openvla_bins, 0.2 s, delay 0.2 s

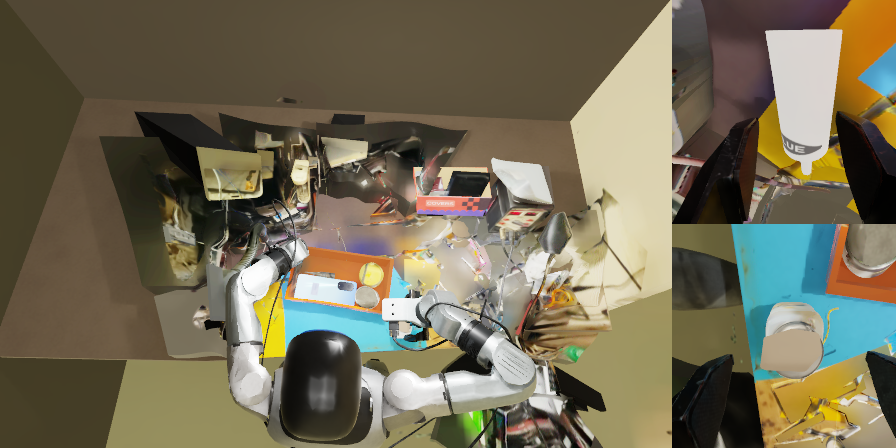R 163 227 990, -26 38 89, 4 -91 40, 75. L -183 117 1133, -39 25 89, 53 85 -1, 40. Camera 1113, 0 -40 -92

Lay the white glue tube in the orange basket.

128 128 128 128 128 128 235 128 128 128 128 128 128 59
